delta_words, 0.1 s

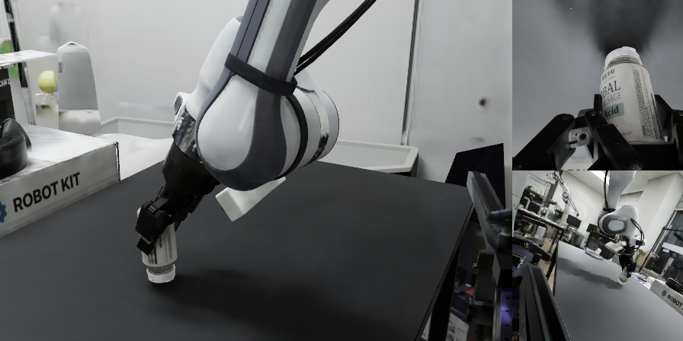R -140 364 688, -43 88 19, -43 -1 -90, 49. Camera 435, 0 35 94, 100 0 0

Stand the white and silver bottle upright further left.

R left 1 down 7 tipaway 1 tipleft 2 close 41
